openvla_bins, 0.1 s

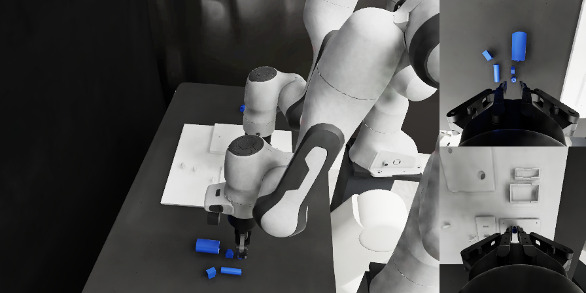R 108 68 1224, 0 77 64, 99 7 -8, 12. L 57 248 999, 2 77 64, 10 -64 76, 32. Camera 880, 0 -77 -64

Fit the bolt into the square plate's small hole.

128 128 128 128 128 128 0 128 130 130 128 128 128 96
